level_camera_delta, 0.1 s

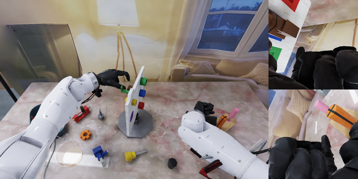R 395 599 411, 85 50 -15, -18 0 -98, 45, tips -24 -125 182, -20 -180 187, -18 -134 104, -4 -136 98, 14 -135 95. L -45 495 530, 90 34 -26, 28 -1 96, 51, tips -6 122 199, 0 185 188, 1 131 108, 14 131 99, 30 132 94. Camera 720, 0 71 71, 100 0 0

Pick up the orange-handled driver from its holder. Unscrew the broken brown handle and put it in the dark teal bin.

R521508497500506500502t501499500 L512515497500501499502t501501500i501499500
